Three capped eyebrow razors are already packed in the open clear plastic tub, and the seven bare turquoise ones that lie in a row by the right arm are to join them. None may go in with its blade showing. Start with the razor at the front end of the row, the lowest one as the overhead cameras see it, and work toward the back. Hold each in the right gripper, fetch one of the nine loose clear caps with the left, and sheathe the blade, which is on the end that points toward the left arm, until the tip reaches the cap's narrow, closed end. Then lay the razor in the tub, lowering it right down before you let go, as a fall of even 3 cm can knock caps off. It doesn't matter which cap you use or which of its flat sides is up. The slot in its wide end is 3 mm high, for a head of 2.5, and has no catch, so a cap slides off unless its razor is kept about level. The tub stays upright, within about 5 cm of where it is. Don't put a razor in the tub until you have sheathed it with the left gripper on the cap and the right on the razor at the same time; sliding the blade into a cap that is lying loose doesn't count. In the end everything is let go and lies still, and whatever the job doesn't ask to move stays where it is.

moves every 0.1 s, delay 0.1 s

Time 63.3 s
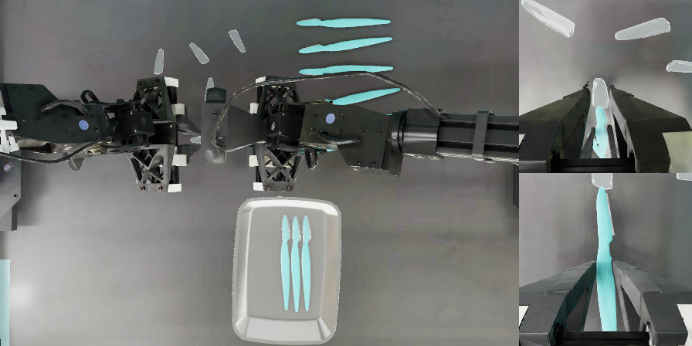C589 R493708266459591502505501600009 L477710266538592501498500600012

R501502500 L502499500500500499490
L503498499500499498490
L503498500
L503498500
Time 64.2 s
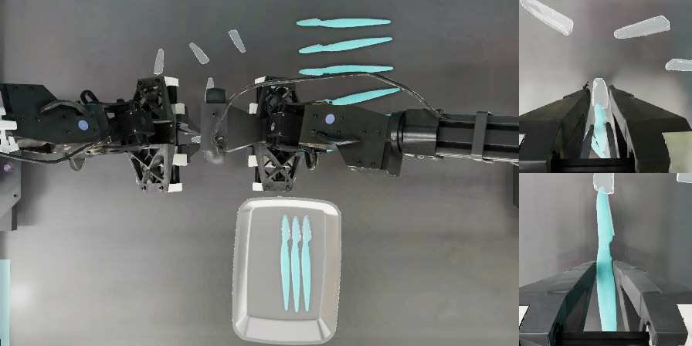C589 R493708266458591502505500600009 L478710266539592501497500600012

L501499499
L501499499
L501499500
L501499500
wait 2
R499499501500500499492
R497498501499501498492
R492496500500502496492
R487494500500502496492
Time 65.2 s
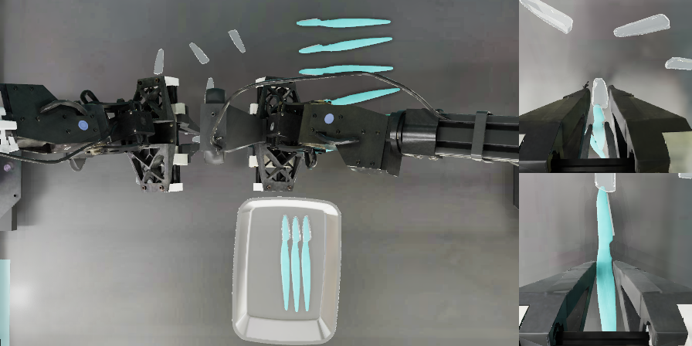C589 R493708266462592502506501600009 L478710266540592502497499600012

R484495499500501497492
R483495498500501498492
R484495499
R487496499
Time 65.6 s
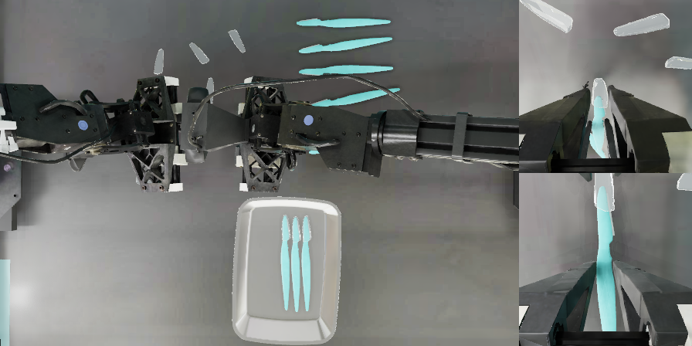C589 R490708266466594502508501600009 L478710266540592502497500600012

R488496500
R487496500
R487496499
R488496499
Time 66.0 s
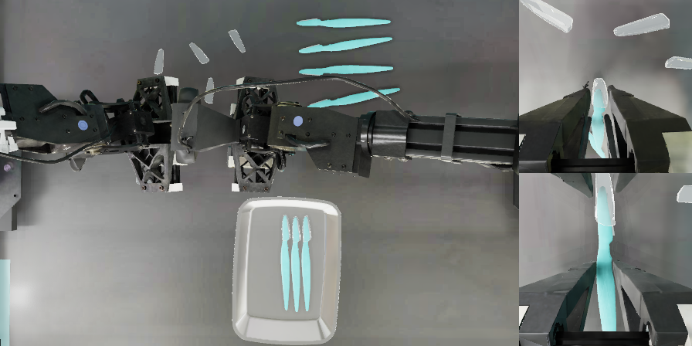C589 R487708266466594502508500600009 L478710266540592502497500600012

R489496499
R491496500
R492496500
R493496500
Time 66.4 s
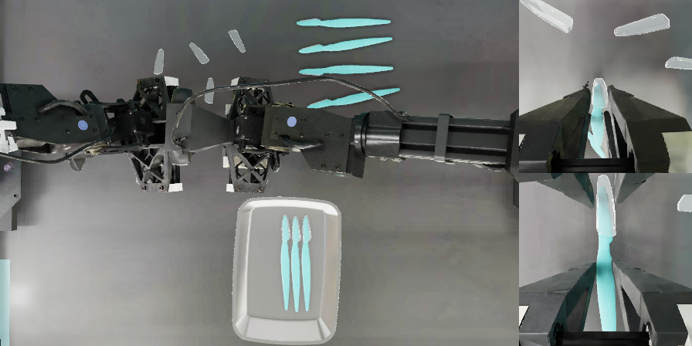C589 R486708266466594502508500600009 L478710266540592502497500600012

R494496499
R494497499
R494496499
R495497500
R497497500
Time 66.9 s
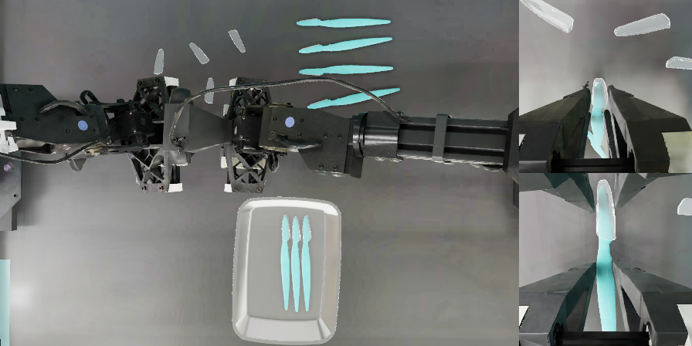C589 R485708266466594502508500600009 L478710266540592502497500600012

R497497500
R498498500
R498498500
R499498500
R499498500
R499498500
R499498500
R499498500
hold
L499501500500500501517
L499501500500500501517
L500500500500500500513
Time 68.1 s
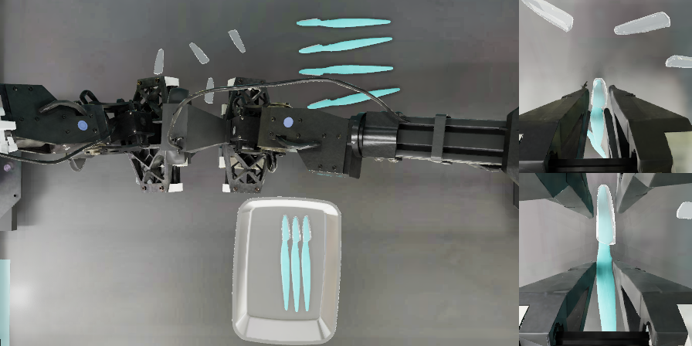C589 R484707266465594502508500600009 L478710266539592502497500600026

hold
R502501501
hold
R502501501
L497500500
L494499500
R503496500 L484497500
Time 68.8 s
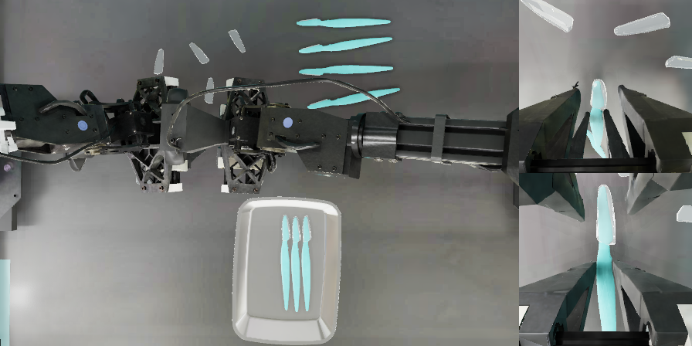C589 R484707266465594502508500600009 L478709266540592502497499600027

R504491500 L474497499
R507480495500505499492 L470496503500503501500
R508470491500510500492 L468497508500506501500
R507470484500515501492 L477499517500509501500
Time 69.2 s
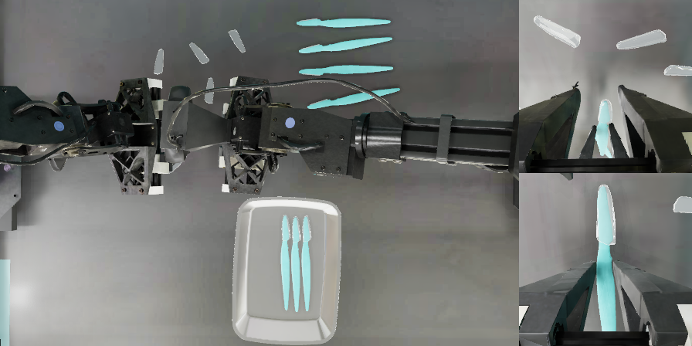C589 R486702265467594504515501599009 L470708266540592500503499600027

R505473479500518501492 L487502522500512501500
R506481477501519501492 L496503525499514501500
R506485478502520501492 L501504525498514501500
R506488479502520501492 L505503525498515501505
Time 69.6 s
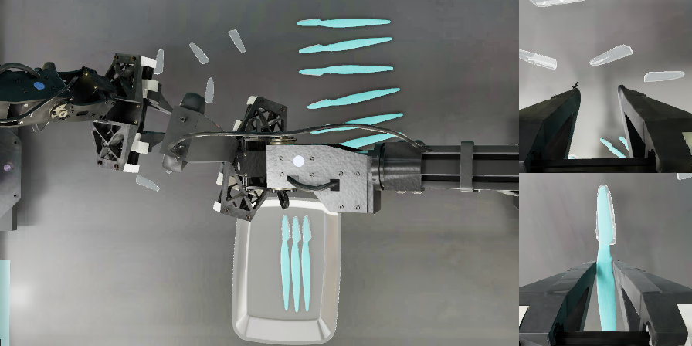C589 R488696258468594513540501591009 L468708273539592494523497597027

R507490480502520501492 L506503525498515501505
R506491481501520501492 L506502526498516501505
R506492480501520501492 L505503526499516501500
R506493480502520501492 L505503526499516501500
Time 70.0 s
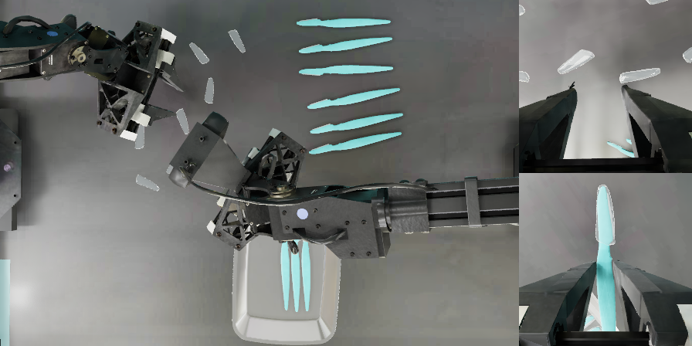C589 R491694251473594522564500577009 L470709282535592485543498590034

R507495480502520501492 L505502526499516500500
R508498479502519500492 L504502525499516500500
R507500480502520500492 L504502525499515501500
R508503481502520499492 L504501523500514501500
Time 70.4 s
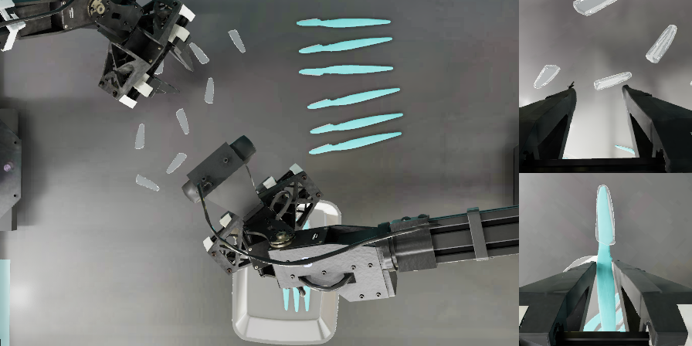C589 R495692244478593529583502556009 L472710289531592477561499579034

R508505480502520499492 L503501521500513500500
R508505481502520498492 L502500519500512500505
R508504480502521498492 L502500518500510500505
R509506481502521498492 L502500516500509500500
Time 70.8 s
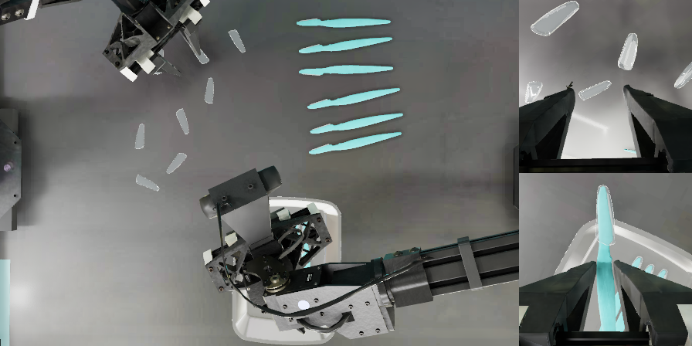C589 R498692237487593534595502532009 L473711295526593473572500569038

R509507481502521498492 L501500515500508500500
R509510480502521498492 L501499513500506500500
R509513479502521498492 L500498511500505500500
R509521481502519498492 L499498507
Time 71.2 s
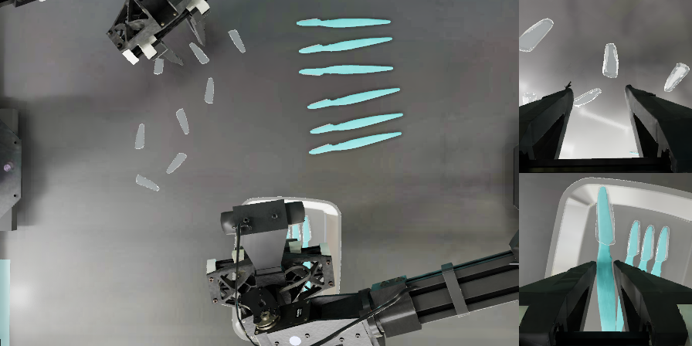C589 R501693230497593538600502504009 L474711298524593470578500562038

R509527482501517498492 L498498504
R506531489501511498492 L498498504
R504530494501506498492 L498498504
R502523498502503498492 L499498504
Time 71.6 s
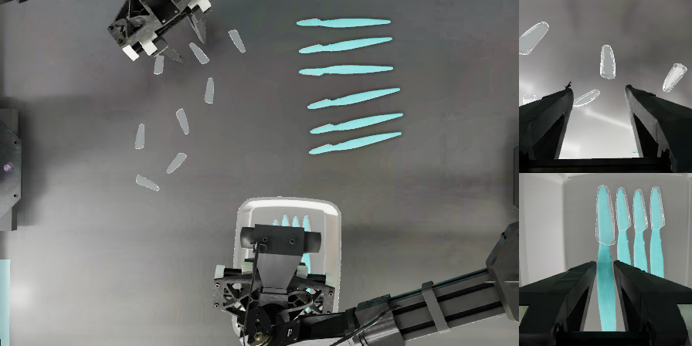C589 R503701224503593537599502488009 L474711299523593470579500561038

R503522501 L499498503
R503521502 L500499502
R503519502 L500499501
R504518502
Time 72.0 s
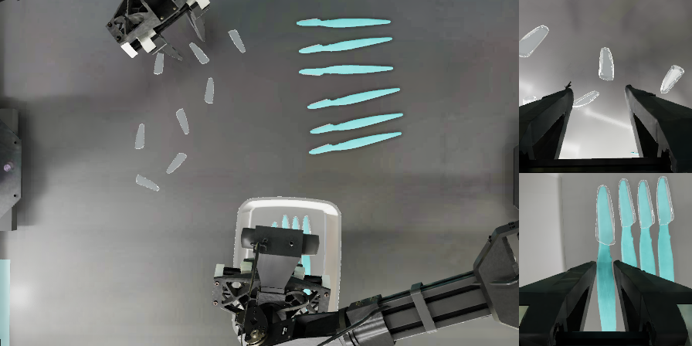C589 R503706224503593537599502487009 L474711300523592470579500562038

R506518503502499498492
R506517503502499498492
R506516504502500497492
R506515504502500497492
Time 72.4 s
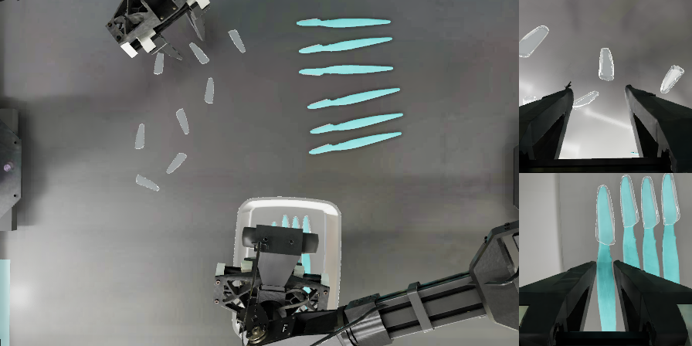C589 R503709224503593537599502487009 L474711300523593470579500562038

R505515504502500497492
R505514504502500497492
R506512504502500497514
R506510504502500498510
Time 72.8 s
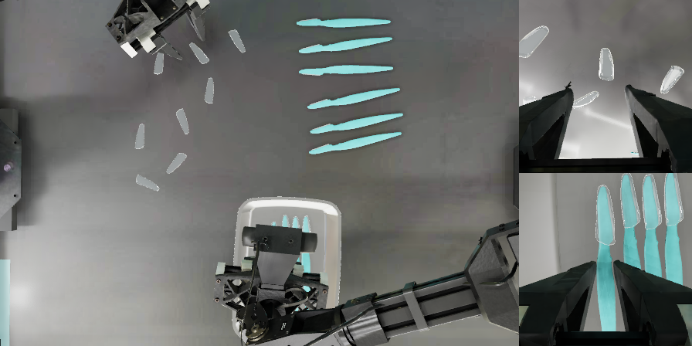C589 R503711224503593537599502487011 L474711300523593470579500562038

R506509504502500498507
R505508504502499497500
R505506504502499497500
R505507504502499497500
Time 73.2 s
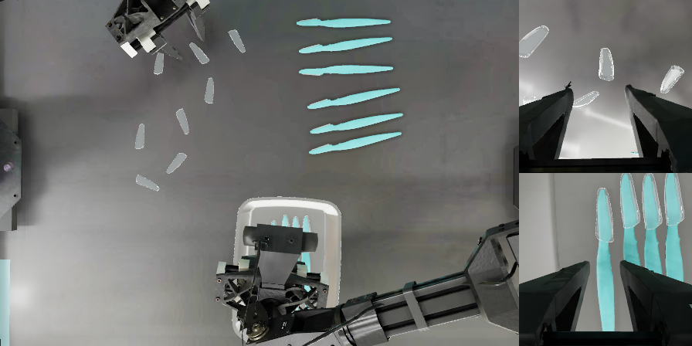C589 R503712224503593537599502487018 L474711300523593470579500562038

R504505503
R503504503
R502502502
R501502501
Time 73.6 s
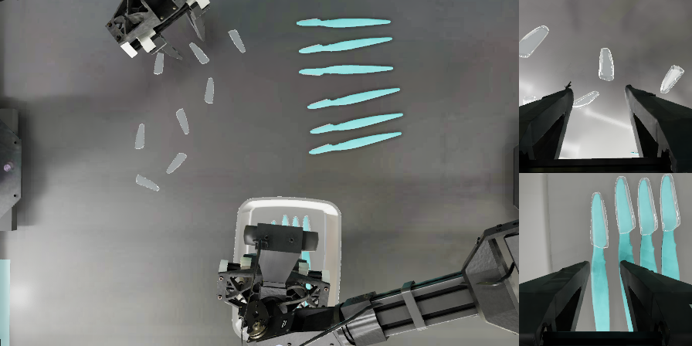C589 R504713225504592538599501487018 L474711300523593470579500562038

hold
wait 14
R500494500 L500506501
R500489500 L501512501501499500500
R501475501 L500516500
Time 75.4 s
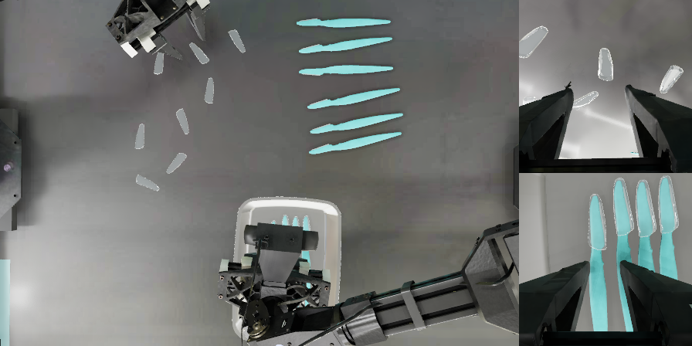C589 R505713225505592539599499487018 L474711300524593471579498562038

R500461500500498501500 L498519498
R497463499499499503500 L497516496
R496457501498494504500 L496514496
R498452505498490504500 L496513495
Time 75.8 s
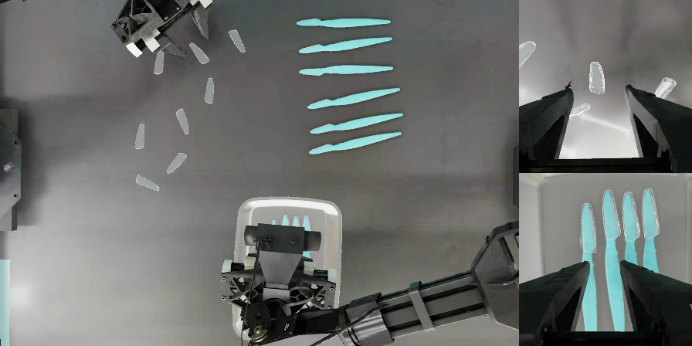C589 R506706226507591540600496491018 L475714301525593473578497562038

R499456506499491504500 L496513495
R503467510499488504500 L496512495
R507476515499483503500 L496511495
R508480519499480504500 L496511495
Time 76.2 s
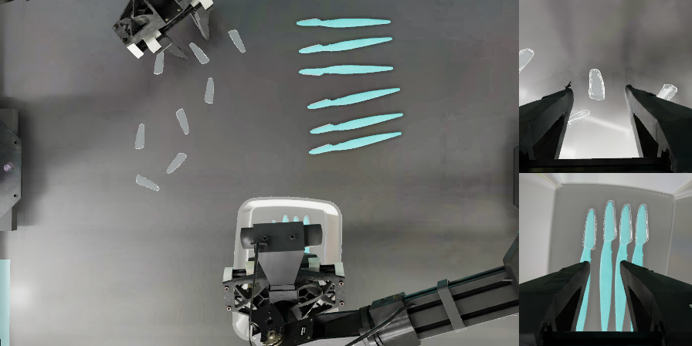C589 R507697228499592540600497509018 L475716301525593473578497562038

R508484521499480503500 L496510495
R508487522499480503500 L496509495498500502494
R508490522499480503500 L496508495498500501494
R508490521499479503500 L496508495498500501490
